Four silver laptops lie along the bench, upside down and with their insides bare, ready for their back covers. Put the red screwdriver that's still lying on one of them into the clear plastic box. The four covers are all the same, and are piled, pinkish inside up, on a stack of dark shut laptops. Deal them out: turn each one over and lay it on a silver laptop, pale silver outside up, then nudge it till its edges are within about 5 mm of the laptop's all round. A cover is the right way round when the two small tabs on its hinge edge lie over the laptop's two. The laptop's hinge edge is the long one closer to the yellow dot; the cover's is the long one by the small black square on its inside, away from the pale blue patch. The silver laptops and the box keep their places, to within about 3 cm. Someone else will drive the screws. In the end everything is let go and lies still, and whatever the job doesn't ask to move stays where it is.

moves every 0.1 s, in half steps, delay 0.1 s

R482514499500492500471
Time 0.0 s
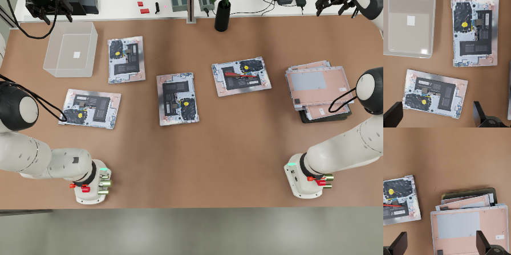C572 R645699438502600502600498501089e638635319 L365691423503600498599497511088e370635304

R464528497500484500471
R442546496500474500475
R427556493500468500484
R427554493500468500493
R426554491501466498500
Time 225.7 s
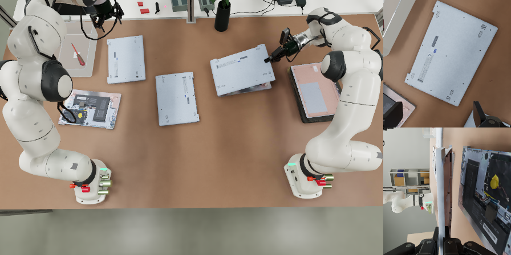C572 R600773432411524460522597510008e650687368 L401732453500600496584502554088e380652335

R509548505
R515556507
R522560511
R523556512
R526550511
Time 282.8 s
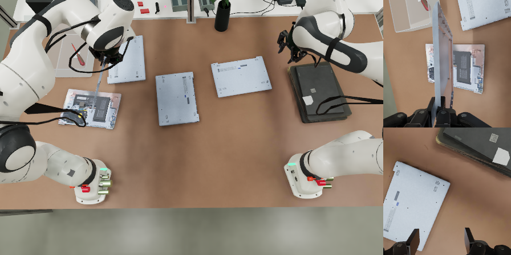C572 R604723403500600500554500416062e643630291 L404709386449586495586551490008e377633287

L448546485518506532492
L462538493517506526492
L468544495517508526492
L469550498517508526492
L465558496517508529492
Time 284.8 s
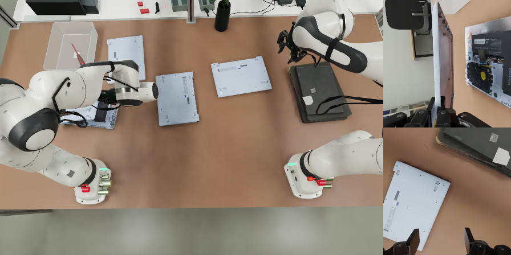C572 R603723403500600500554500416062e643630291 L378758367408539505538592493008e389638306

L522580529511506525492
L525572532511506521492
L527568533509506517492
L526560534509506512492
L525550536508504510492
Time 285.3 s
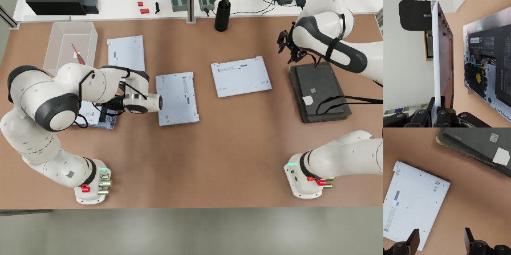C572 R603723403500600500554500416062e643630291 L377768366404529507528596494008e396645318

L525542536508504507492
L523536535508504507492
L523528535509504505492
L522526534507506504492
L523526532508506502492
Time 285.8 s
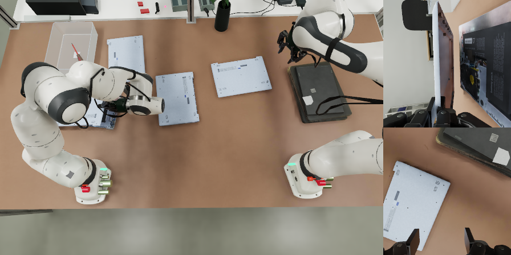C572 R603723403500600500554500416062e643630291 L377775366404526507525597495008e400651325

L523528532508506502492
L521528531508506502492
L521524531508506502492
L521520531506504501492
L521516531506504501492
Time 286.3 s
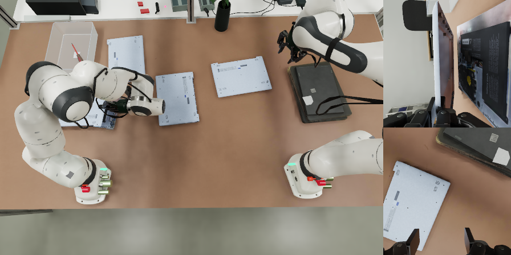C572 R603723403500600500554500416062e643630291 L377777366403525507524597495008e401652327

L521514531507504500492
L521512531507506500492
L522512529507506500492
L520512528506506501492
L522512529506506501492
L520512528506506501492
L520512528507506500492
L520512528507506500492
L520512528507506500492
L520512528507506500492
L520512528507506500492
L520512526506504501492
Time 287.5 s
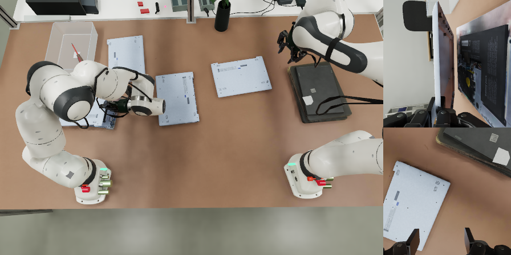C572 R603723403500600500554500416062e643630291 L378777368403525508525597496008e401653327

L513512517
L507508509
L501504505
hold
L500498504
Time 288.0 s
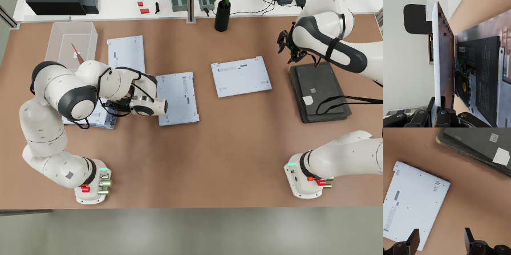C572 R603723403500600500554500416062e643630291 L380779370404525510525597497008e403655329

L501496503
L499496502
L499496502
L499496502
L499496502
L499504502
L502514501
L506528501
L510540499
L514546499
L517548499
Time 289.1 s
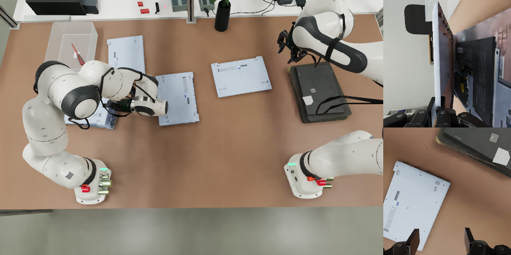C572 R603723403500600500554500416062e643630291 L380781370403524510523597497008e404657331

L516544500
L516540500
L513532501499500490522
L513528501499500486522
L513528501497500475522
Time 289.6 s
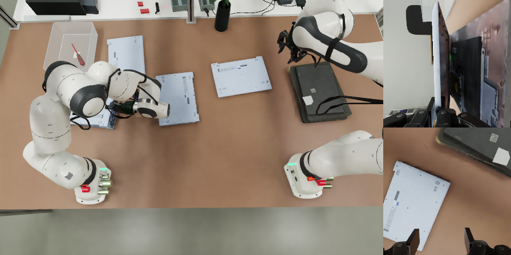C572 R603723403500600500554500416062e643630291 L382786370403522510522598497013e407661333

L511528502496498467513
L509526501494498459505
L507520497495498455500
L514516492492500451500
L524512487492502451500
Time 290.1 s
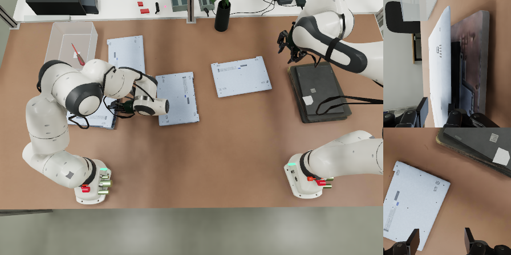C572 R603723403500600500554500416062e643630291 L384793371408538509538593498031e404659333

L541506482492504458500
L553502478493504468500
L568490473493504477500
L580482468493502484500
L569448474494500487500
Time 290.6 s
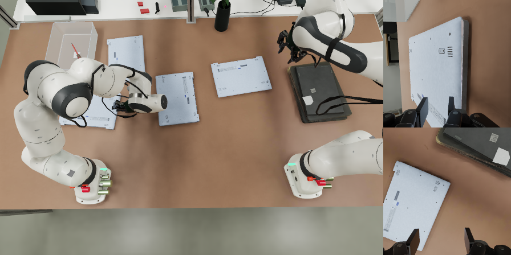C572 R603723403500600500554500416062e643630291 L391794371416553509553585497031e399652328

L556416480497498489500
L528406489509490482500
L509406493518482474500
L489416491526476469500
L477426488529470464500
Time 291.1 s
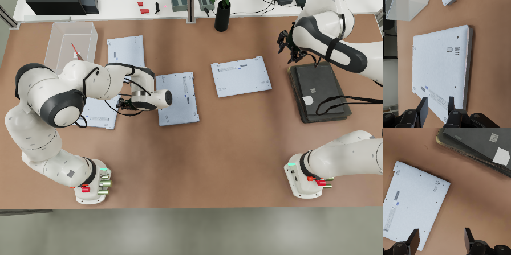C572 R603723403500600500554500416062e643630291 L400781370420559508560580506031e395645318

L470436487533468461540
L467442485534466460540
L465444488534464460540
L465446488534462460540
L464446490534462460538
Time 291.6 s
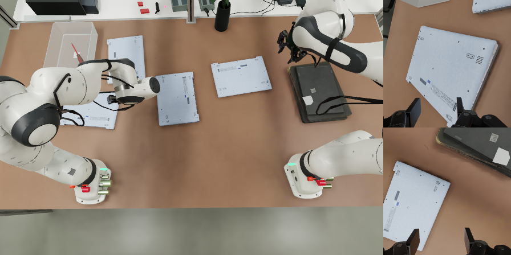C572 R603723403500600500554500416062e643630291 L395772371430571505569566531054e386637304

L463446492533462461530
L462446493533460461521
L461448495533460461513
L461450495532458463500
L460450497530458462500
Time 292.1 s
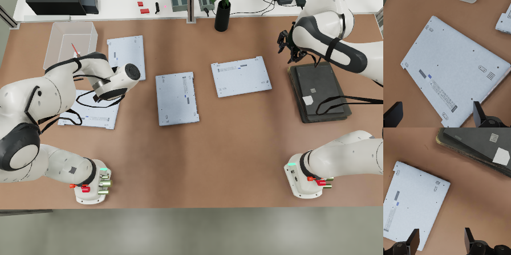C572 R603723403500600500554500416062e643630291 L387761372444583502567543560088e377633285

L460450497529456464500
L461452500527456463500
L460452501526454464500
L460452504526454464500
L462452505525452466500
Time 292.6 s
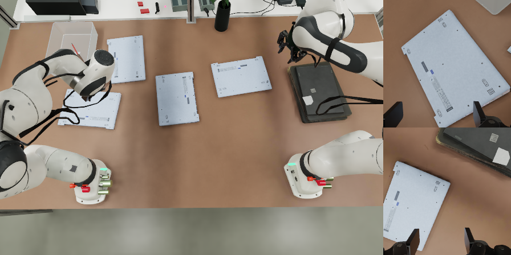C572 R603723403500600500554500416062e643630291 L380753373458591500555525580088e372633273

L464452506522452467500
L464452506522452467500
L463452508520450467500
L463448508517450468500
L464446509514448469500
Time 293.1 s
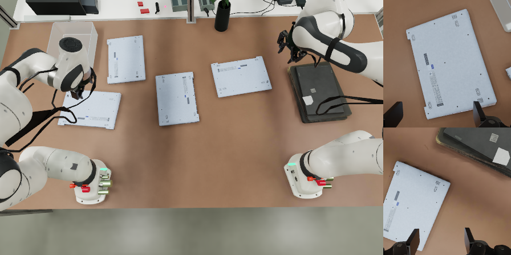C572 R603723403500600500554500416062e643630291 L372744374476597499531509595088e368635263

L466444510512450472500
L468444511509452473500
L475448511507458476500
L479454508505462480500
L489466507504474486500
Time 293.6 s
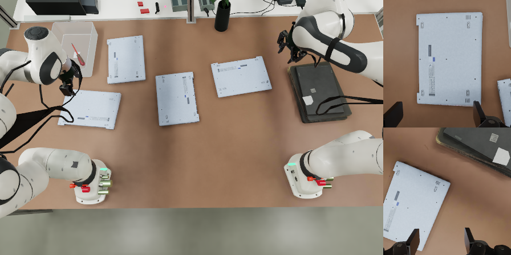C572 R603723403500600500554500416062e643630291 L365736375492600498505502600088e367636259

L496476507505484491500
L501484505505490496500
L504488505505492496500
L504490505505494496500
L504490505505496496500
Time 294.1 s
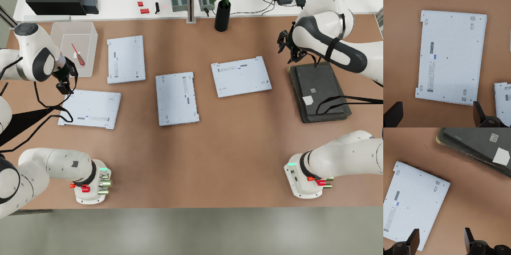C572 R603723403500600500554500416062e643630291 L364734375495600498497502600088e367636259

L502490504504496498500
L502490504504496498500
L490504494500506496500
L480518483498516496500
L463538468493530496500
L450556459490538497500
L458546468494530499500
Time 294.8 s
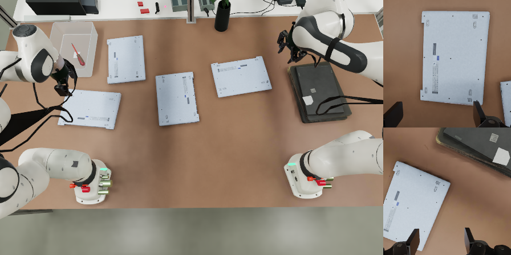C572 R603723403500600500554500416062e643630291 L361737372496600495505506600088e367636259

L457548467495532497500
L454552468495536497500
L453554469497536498500
L450562467496538495500
L448568466496540495500
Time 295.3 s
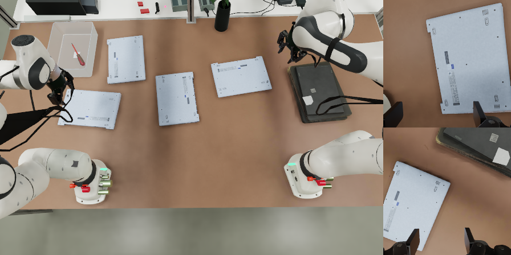C572 R603723403500600500554500416062e643630291 L353747363496599486526515595088e365636259

L450564470496538495500
L450568470497540493500
L450570467495542492500
L454564472497538493500
L453568469495540492500
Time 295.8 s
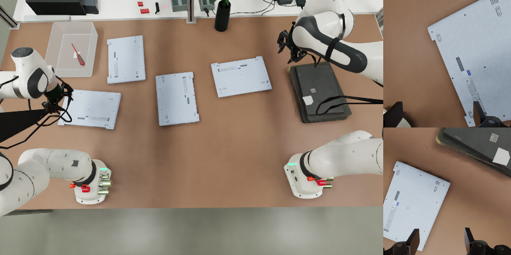C572 R603723403500600500554500416062e643630291 L345757356496598480546520587088e363636262

L453572469493542491500
L459562475495536492500
L459568475495540490500
L457572474493544489500
L465560481496536491500
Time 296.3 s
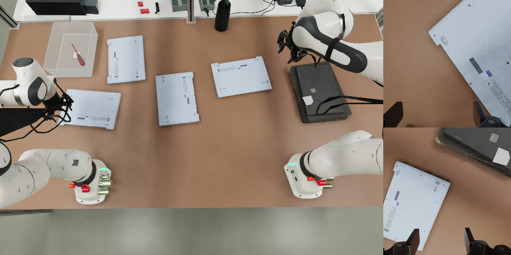C572 R603723403500600500554500416062e643630291 L338768349496596474565523572088e362634268

L463564480493538489500
L461568479491544488500
L461574479489550484500
L461578479487552483500
L464578483486554480500
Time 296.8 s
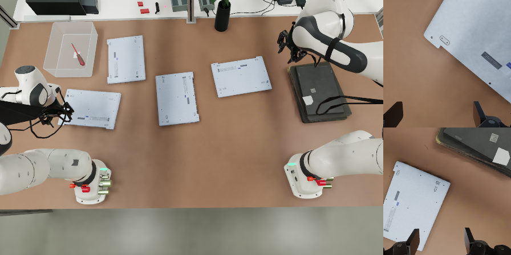C572 R603723403500600500554500416062e643630291 L332779343496594467583522552088e361633280

L465574488486554480500
L467568497486554480500
L473564502485554479500
L479560508484552476500
L482560510485550475500
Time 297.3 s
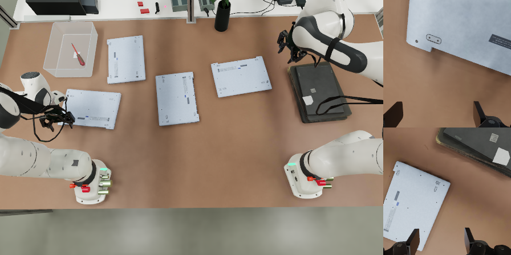C572 R603723403500600500554500416062e643630291 L327791338495590458597515520088e361635298

L485558514485548475500
L486560515487546476500
L492560521492534481500
L496558526496522488500
L498552527500512493500
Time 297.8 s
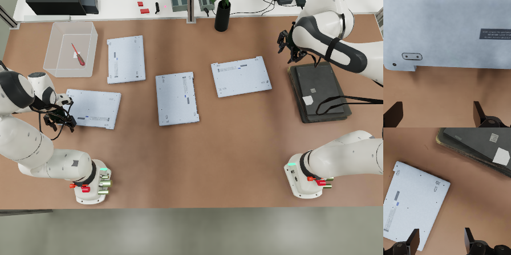C572 R603723403500600500554500416062e643630291 L325799338494586449600503493088e362640315

L499544525501506494500
L500530528504504493500
L501520529506502494500
L502512532506500494500
L504508528508500495500
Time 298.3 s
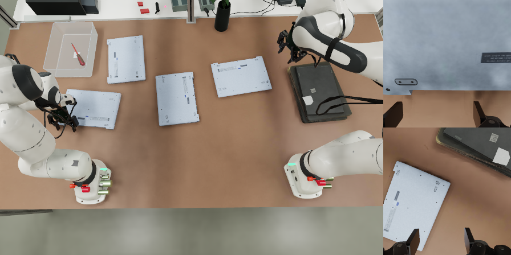C572 R603723403500600500554500416062e643630291 L324804341492585448599502489088e363644324

L504508528506500494500
L507506527506500494500
L505506522504500493500
L507506516504500493500
L506508513504500493500
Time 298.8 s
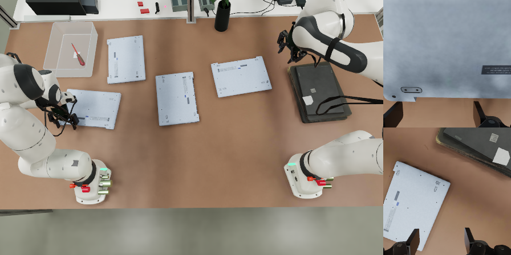C572 R603723403500600500554500416062e643630291 L324804344492585448599503490088e363644325

L506508513504500493500
L506506513504500493500
L506506513504500493500
L506506513504502493500
L506506513504502493500
L506506513504502493500
L506506513504500493500
L506506513504500493500
L505506515505500496500
L505506515505502496500
L505506515
